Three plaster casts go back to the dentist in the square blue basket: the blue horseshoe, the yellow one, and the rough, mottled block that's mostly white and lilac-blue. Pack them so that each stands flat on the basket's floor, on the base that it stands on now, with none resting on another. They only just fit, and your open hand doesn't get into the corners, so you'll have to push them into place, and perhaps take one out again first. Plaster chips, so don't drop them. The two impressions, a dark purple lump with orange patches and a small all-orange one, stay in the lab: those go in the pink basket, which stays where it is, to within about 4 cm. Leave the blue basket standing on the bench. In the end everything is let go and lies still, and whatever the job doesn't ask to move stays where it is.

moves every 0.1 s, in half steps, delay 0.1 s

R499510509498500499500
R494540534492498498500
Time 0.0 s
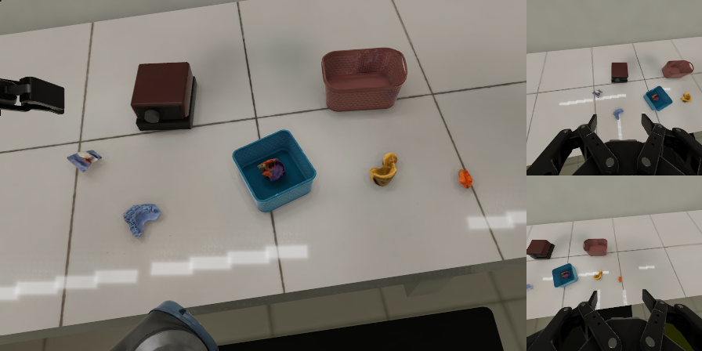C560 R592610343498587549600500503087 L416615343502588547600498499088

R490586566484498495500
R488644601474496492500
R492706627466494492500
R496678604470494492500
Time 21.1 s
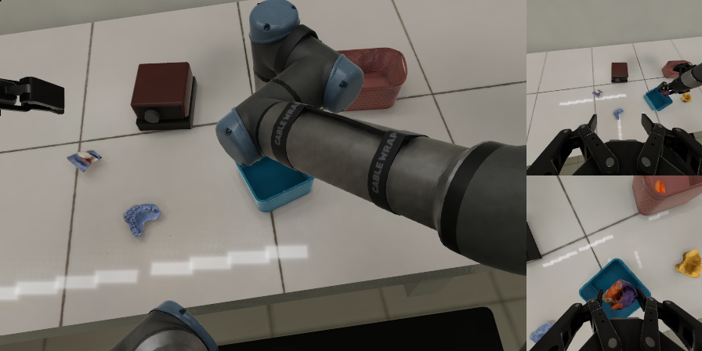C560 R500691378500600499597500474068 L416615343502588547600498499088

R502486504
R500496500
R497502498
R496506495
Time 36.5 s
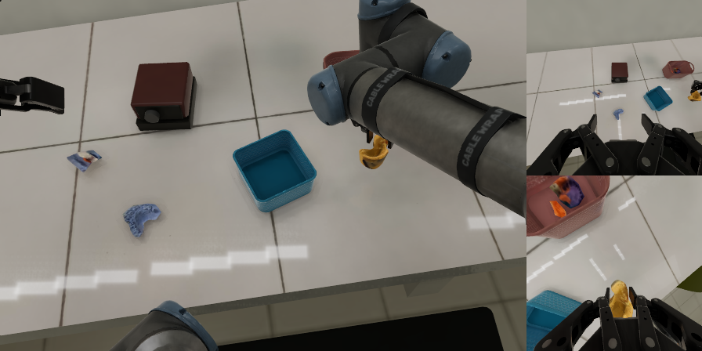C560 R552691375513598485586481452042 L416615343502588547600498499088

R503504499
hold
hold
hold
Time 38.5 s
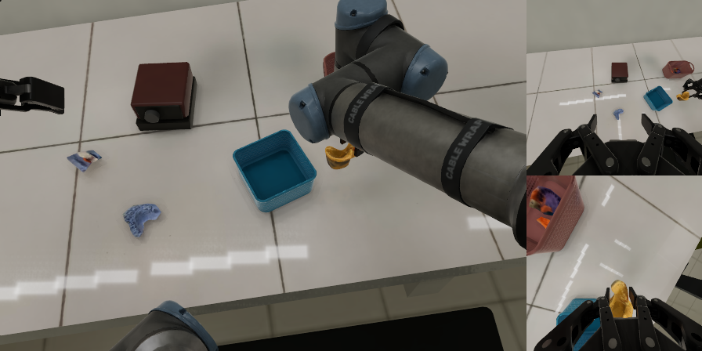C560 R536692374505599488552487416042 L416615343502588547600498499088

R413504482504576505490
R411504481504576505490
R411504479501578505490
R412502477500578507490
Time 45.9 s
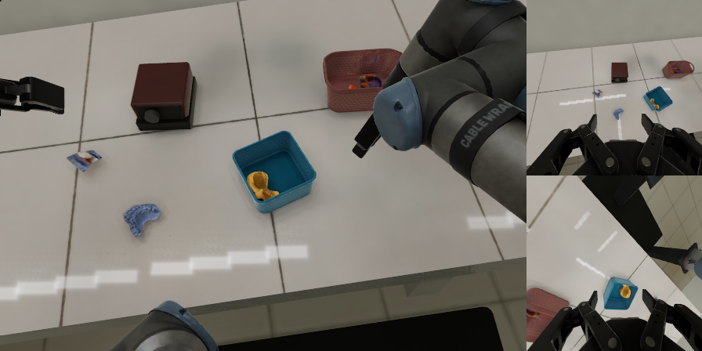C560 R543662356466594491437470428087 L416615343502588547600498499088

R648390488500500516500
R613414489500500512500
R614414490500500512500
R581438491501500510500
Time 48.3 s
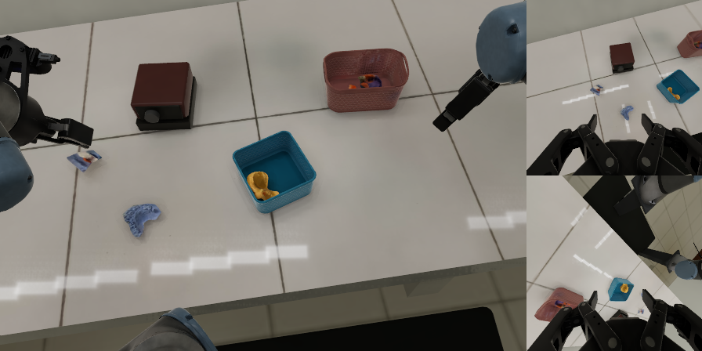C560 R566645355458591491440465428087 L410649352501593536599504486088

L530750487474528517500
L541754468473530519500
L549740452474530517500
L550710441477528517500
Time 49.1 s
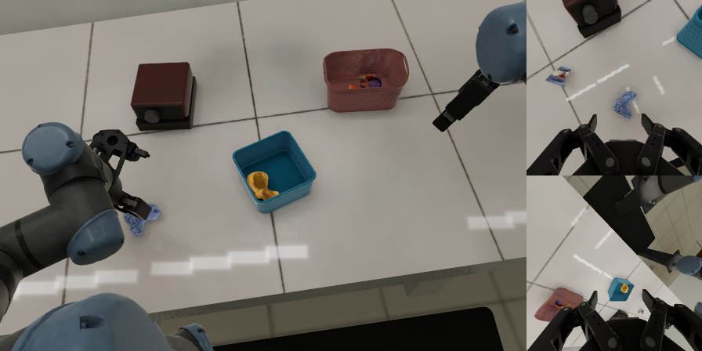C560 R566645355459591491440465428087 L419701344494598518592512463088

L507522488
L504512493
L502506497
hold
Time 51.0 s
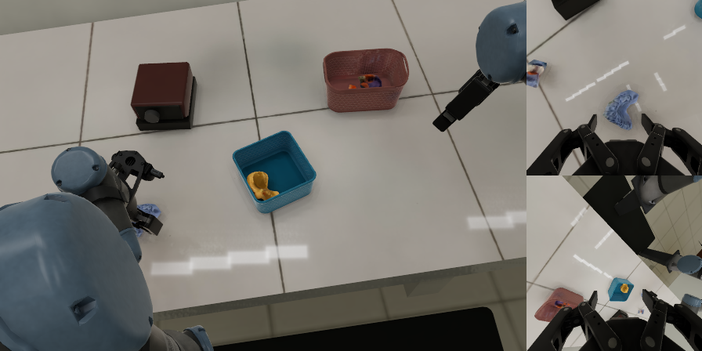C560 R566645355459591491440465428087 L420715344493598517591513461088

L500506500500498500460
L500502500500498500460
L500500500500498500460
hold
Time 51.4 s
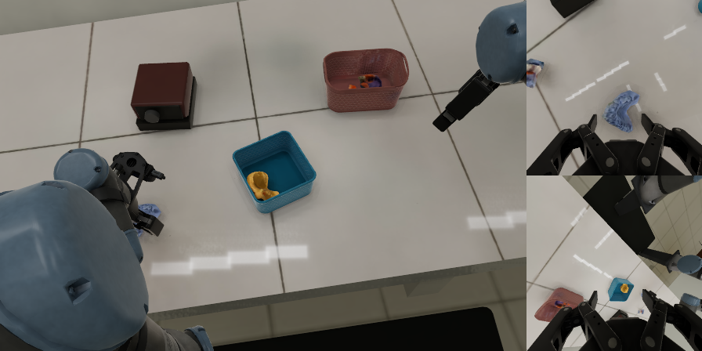C560 R566645355459591491440465428087 L420715344493598517591513462080

L500500500500500500460
L500500500500500500460
L500500500500500500460
L500500500500500500460
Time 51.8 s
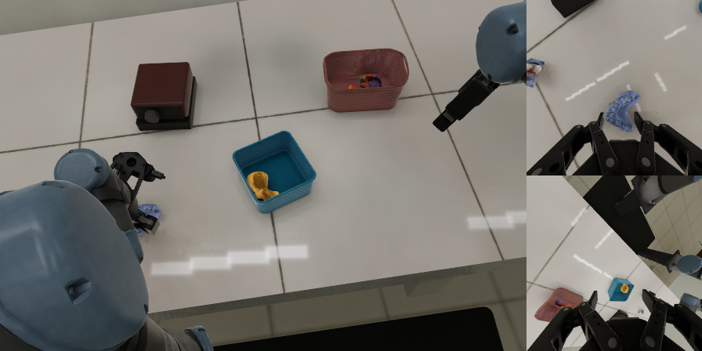C560 R566645355459591491440465428087 L420715344493598517592513462064

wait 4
L507464504
L513428505
L537404519
L559392529
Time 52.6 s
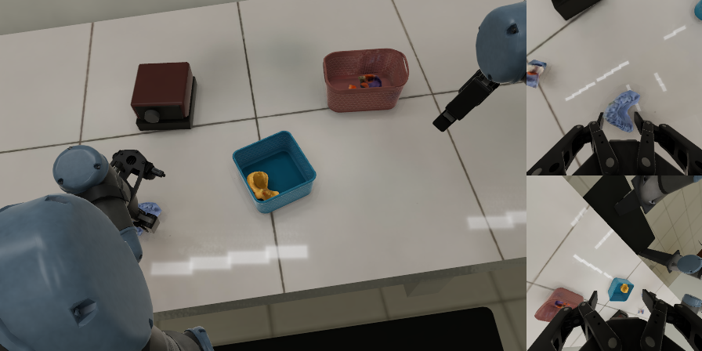C560 R566645355459591491440465428087 L421711345493598517592513462064

L554416526
L542442519
L526466511
L513482505
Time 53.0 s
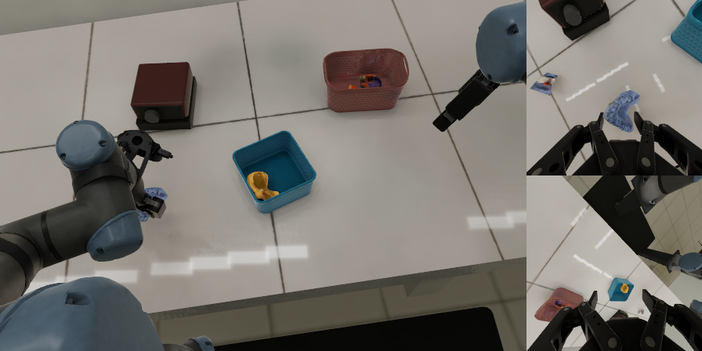C560 R566645355459591491440465428087 L427701348493598517592513462064

L505490503
L501496503
hold
hold
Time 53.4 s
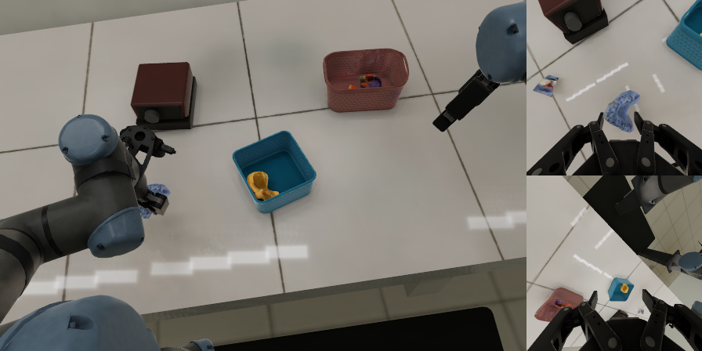C560 R566645355459591491440465428087 L428700348493598517592513462064

hold
hold
hold
hold
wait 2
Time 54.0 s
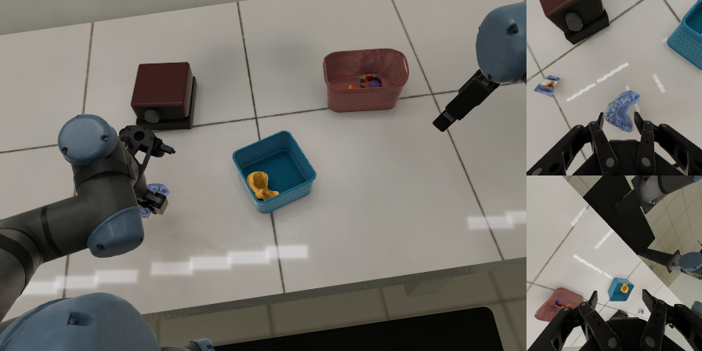C560 R566645355459591491440465428087 L427700348493598517592513462064

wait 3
L506496506
L522492522500498500490
L547486546498494499490
L581478572498490499490
L616474595497484498490
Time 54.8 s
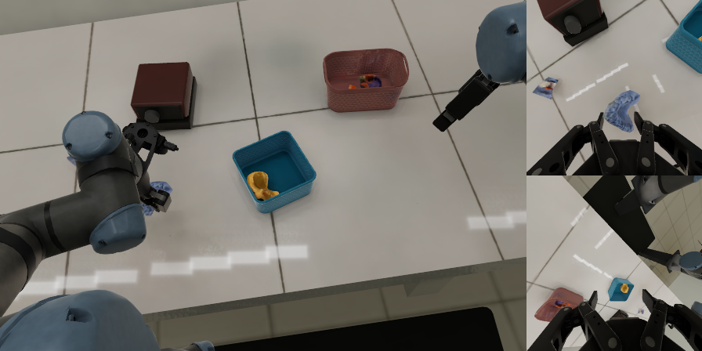C560 R566645355459591491440465428087 L431699351493598516592513463064

L655472612498482499490
L690472619497480501490
L722476616499478502490
L680482585499484502490
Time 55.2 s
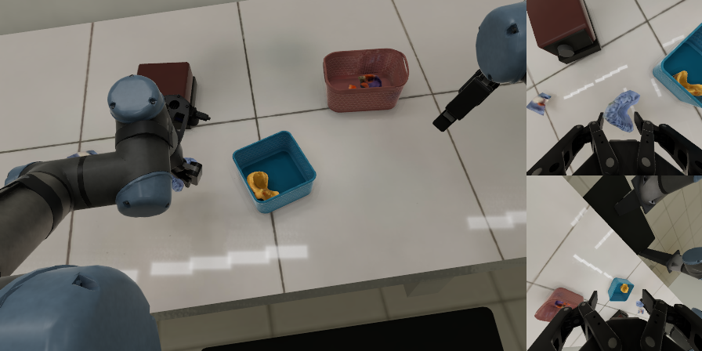C560 R566645355459591491440465428087 L450696365492599515595512470064

L694486572502484501490
L699490559502484501490
L705494549502484501490
L691496536502486501490
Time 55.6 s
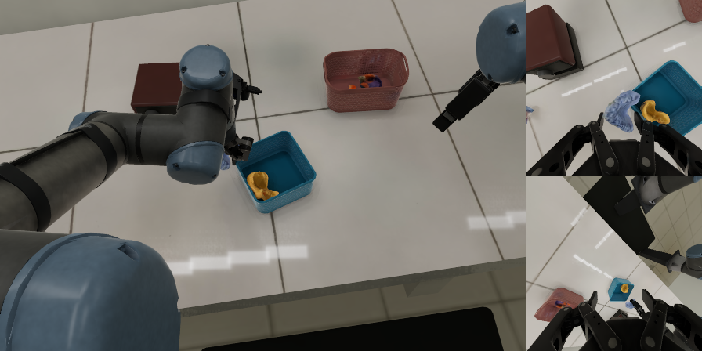C560 R566645355459591491440465428087 L470694373491599514596512476064

L653498523502488501490
L603498513502492501490
L562500505
L533500503
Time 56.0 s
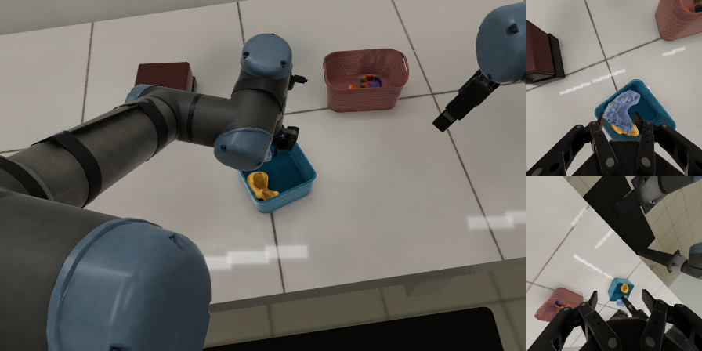C560 R566645355459591491440465428087 L491694377490598515597513481064

L515500502
L508500502
hold
hold
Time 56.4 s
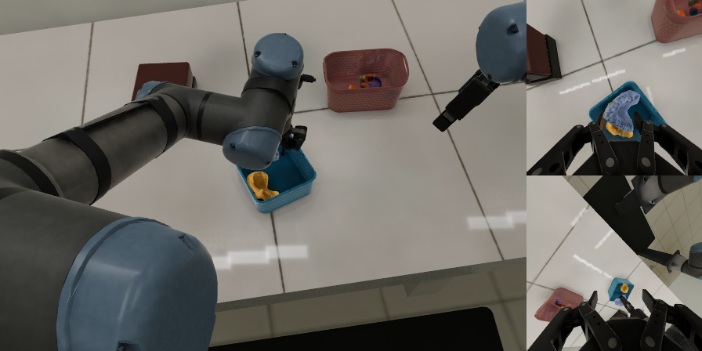C560 R566645355459591491440465428087 L493694377490598515597513482064

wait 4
L498512499
L498524499
L498534499
L498544499
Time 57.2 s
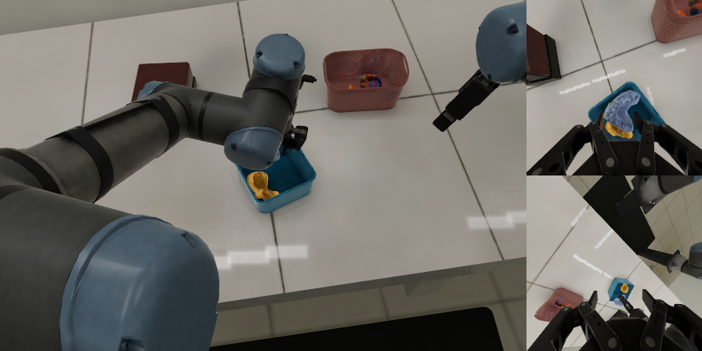C560 R566645355459591491440465428087 L493696377490598515597513482064

L497546501
L499550502
L499550502
L500540500
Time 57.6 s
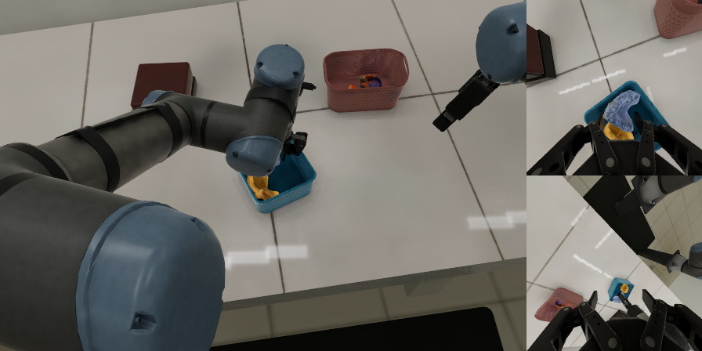C560 R566645355459591491440465428087 L493701377490598515597513482064

L498540499
L498540499
L497544501
L497548501
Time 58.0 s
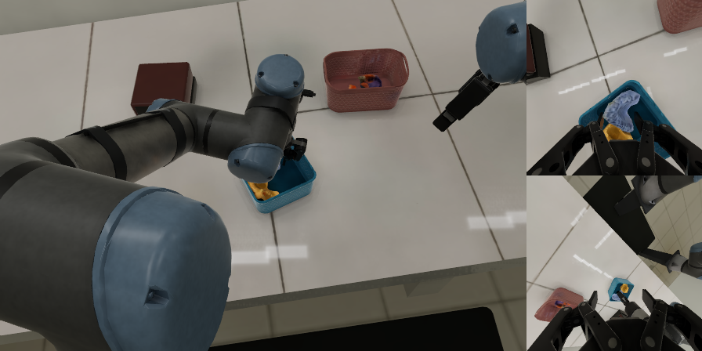C560 R566645355459591491440465428087 L493706377490598515597513482064

L497550501
L497546501
L495538501
L491530504
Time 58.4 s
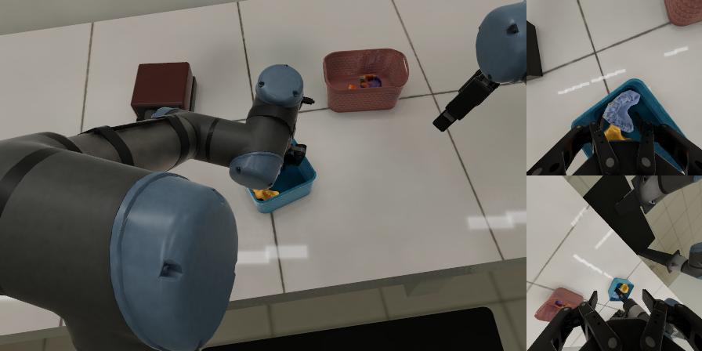C560 R566645355459591491440465428087 L492712377490598515597513482064

L492520502
L494512503
L497506501500500500514
L497504501500500500506
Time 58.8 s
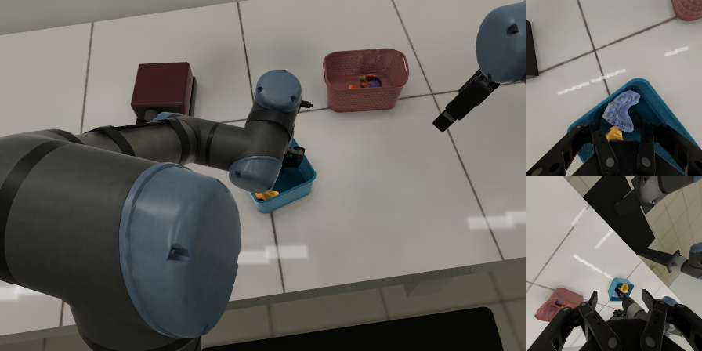C560 R566645355459591491440465428087 L491714378490598515597513482064

L498502499500500500506
L498502499500500500506
hold
hold
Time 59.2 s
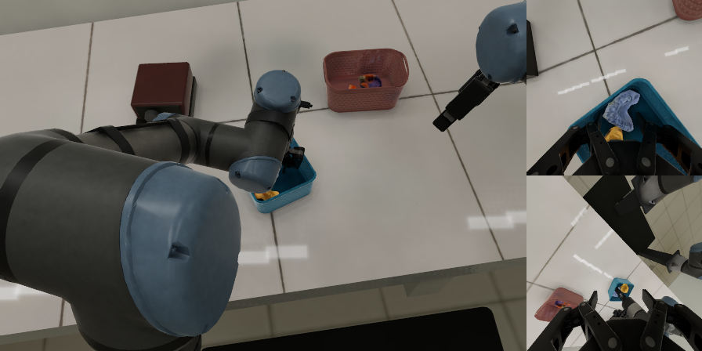C560 R566645355459591491440465428087 L491714378490598515597513482070

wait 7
L505466496
L507430492
L507396492500500500516
L507372495500500500516
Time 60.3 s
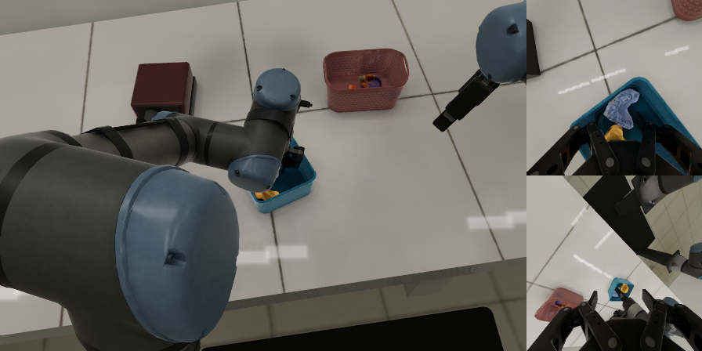C560 R566645355459591491440465428087 L491711377490598515597513482070

L505396496500500500516
L504426498500500500516
L501456498
L501476498
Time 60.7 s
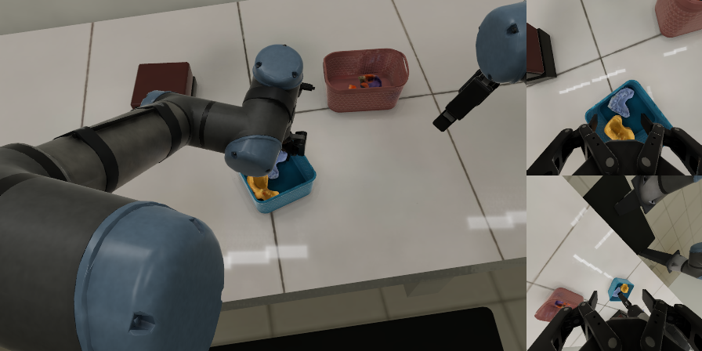C560 R566645355459591491440465428087 L492699376490598514597513482086

L500488500
L502494501
hold
hold
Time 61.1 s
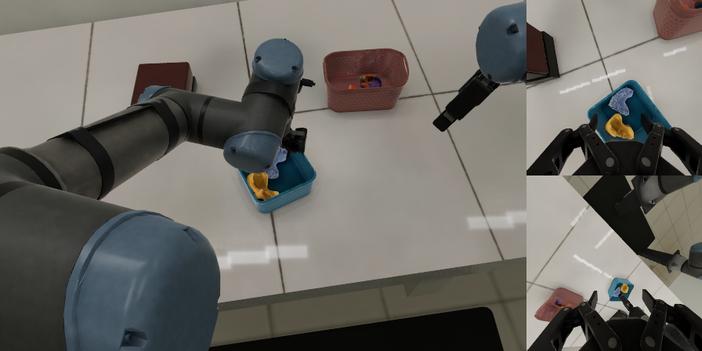C560 R566645355459591491440465428087 L492697376490598514597513482086

hold
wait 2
L488504505
L458506517498502499500
L411508534497502498500
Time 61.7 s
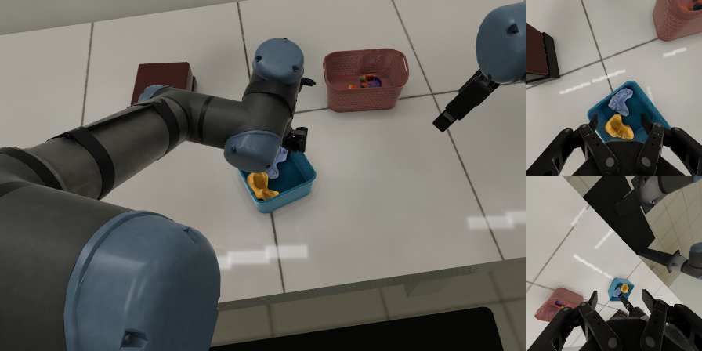C560 R566645355459591491440465428087 L492697377490598515597513482086

L353512551493504496500
L295514564491506495500
L243514566491506492500
L288510551492506493500
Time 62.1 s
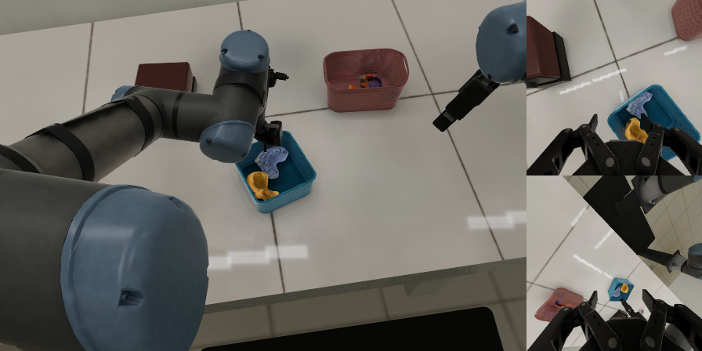C560 R566645355459591491440465428087 L473698384491599512597511480086

L258510540493506492500
L232510528494506490500
L282508518496506491500
L252510505497506489500
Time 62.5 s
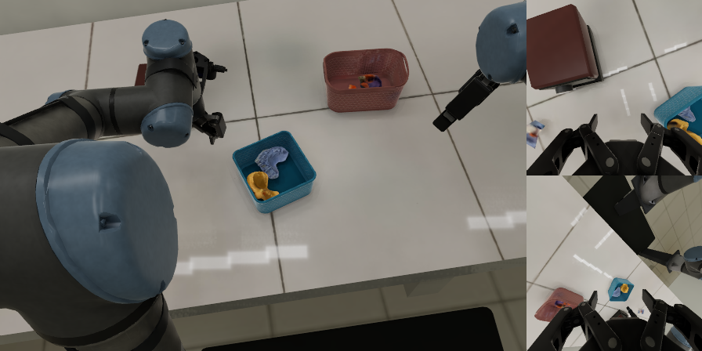C560 R566645355459591491440465428087 L443700389495599509597507477086

L235510488499506490500
L288508484501506491500
L273508469502506492500
L276506456503506490500
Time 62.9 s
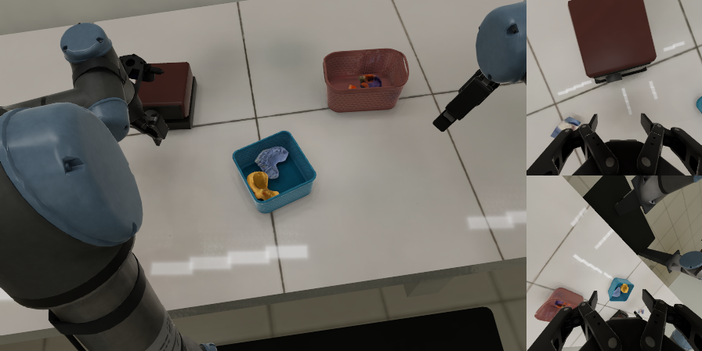C560 R566645355459591491440465428087 L418701389499600509597503475086

L276504447505506491500
L298504446506504494500
L345502452505504496500
L398502464
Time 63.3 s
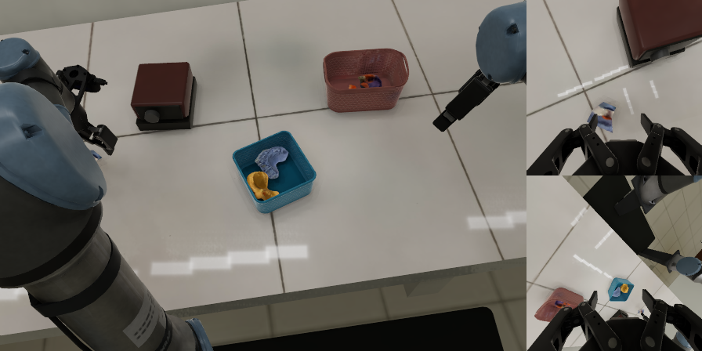C560 R566645355459591491440465428087 L392702384502599510596501473086

L441500478
L470500488
L485498494
L493498496
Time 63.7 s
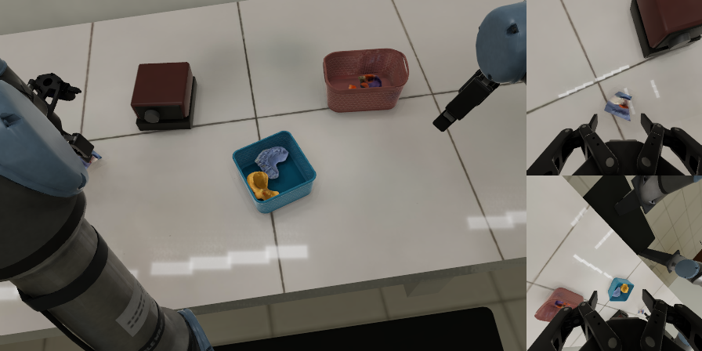C560 R566645355459591491440465428087 L382702380503599511596500472086

hold
hold
hold
hold
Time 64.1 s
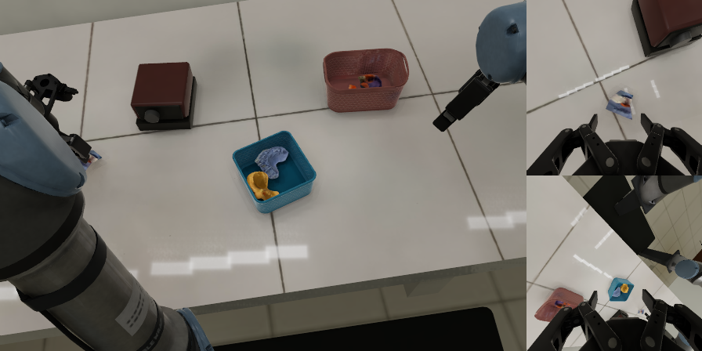C560 R566645355459591491440465428087 L381702380503599512596500472086

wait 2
L503512502
L503524502
L502536504
L502546504
L502550504
L502552504
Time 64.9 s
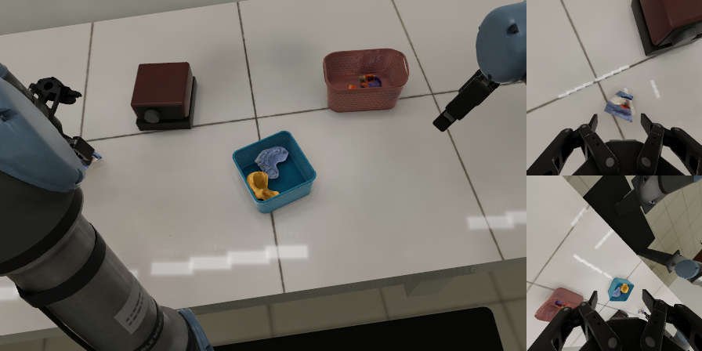C560 R566645355459591491440465428087 L382706380503599512596500472086

L502544504
L501530503
L499518502
L499510502500500500460
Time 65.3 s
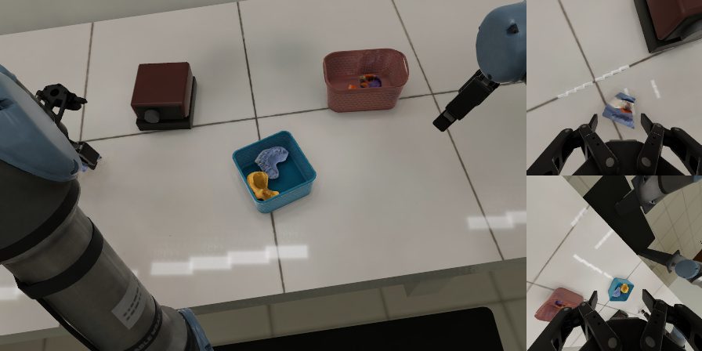C560 R566645355459591491440465428087 L382710381503599512596500472086

L499506502500500500460
L500504500500500500460
hold
L500502500500500500460
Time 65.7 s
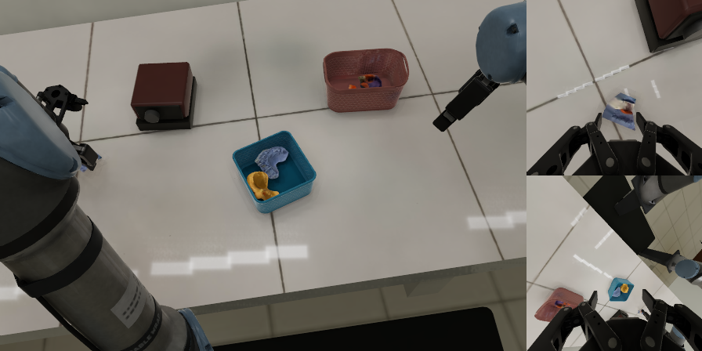C560 R566645355459591491440465428087 L382711381503599512596500472064

L500500500500500500460
L500500500498500499460
L500500500498500499460
hold
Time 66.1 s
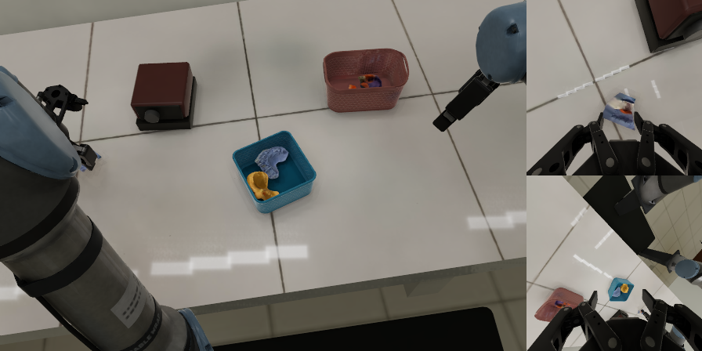C560 R566645355459591491440465428087 L382711381503599512596500472064

hold
hold
hold
L504456498
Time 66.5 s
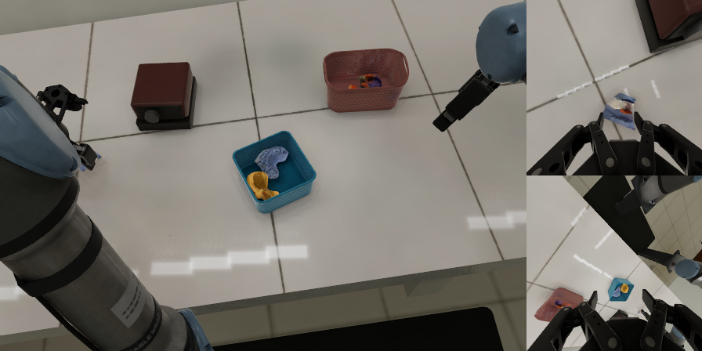C560 R566645355459591491440465428087 L382711381503599511596500472064

L508412498
L537382496
L567364495
L563394495
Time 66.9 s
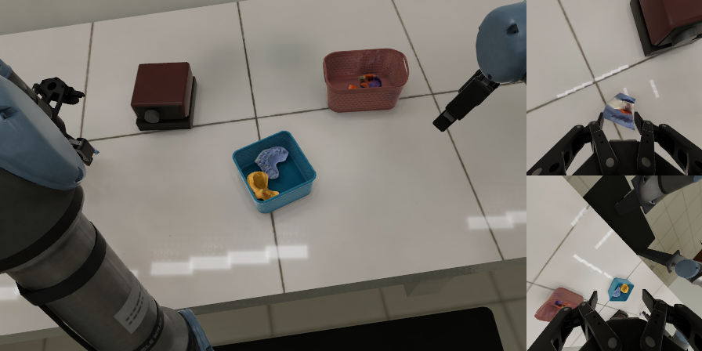C560 R566645355459591491440465428087 L385701381504599511596499472064

L549426496
L530456496
L514476499
L505488499
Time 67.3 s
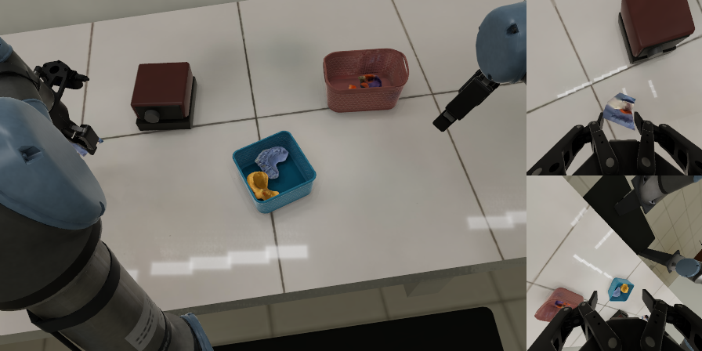C560 R566645355459591491440465428087 L391693380504599511596500472064

hold
L495502501
L493506500
L495508501
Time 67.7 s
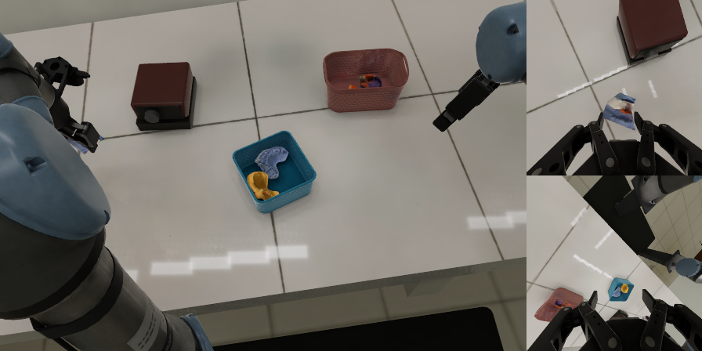C560 R566645355459591491440465428087 L392691380504599511596500472064

L495508501
L496506500
L497504501
hold
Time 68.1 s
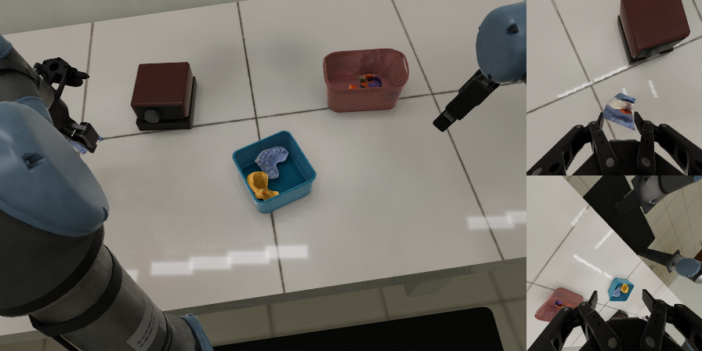C560 R566645355459591491440465428087 L391692380503599511596500472064

hold
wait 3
L516498505500506500490
L557498517500522500490
L620496532500546500490
